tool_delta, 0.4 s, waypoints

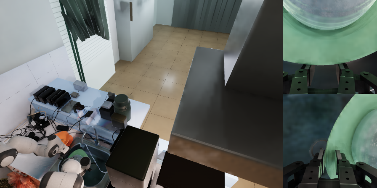R -526 1482 648, -28 92 27, -80 -38 47, 16. L -739 1496 753, 11 99 -4, -39 1 -92, 32. Camera 1512, 0 66 75, 100 0 0

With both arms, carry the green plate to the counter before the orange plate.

R550565468498504495484 L519559462499508496499
